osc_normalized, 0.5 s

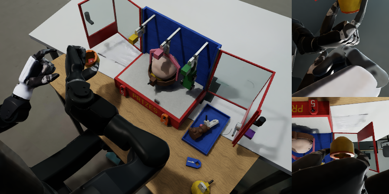R 433 167 195, 81 11 -57, -10 99 5, 55, tips -23 96 167, -25 170 181, -27 98 112, -47 103 114, -63 103 107. L 329 198 240, 36 -75 56, 59 65 49, 65, tips 48 96 159, 49 182 162, 42 111 102, 62 113 95, 78 117 89. Camera 156 -340 821, 40 37 -84, 68 -74 0

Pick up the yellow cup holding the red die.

[-0.270, -0.056, 0.327, 0.033, -0.248, 0.076, 0.71, 0.000, 0.000, 0.000, 0.000, 0.000, 0.000, 0.000, 0.000, 0.000, 0.000, 0.000, 0.000, 0.000, 0.000, 0.000, -0.001, -0.002, 0.003, 0.000, 0.000, 0.000, -0.95, 0.000, -0.006, 0.000, 0.000, 0.000, 0.000, 0.000, 0.000, 0.000, 0.000, 0.000, 0.000, 0.000, 0.000, 0.000]
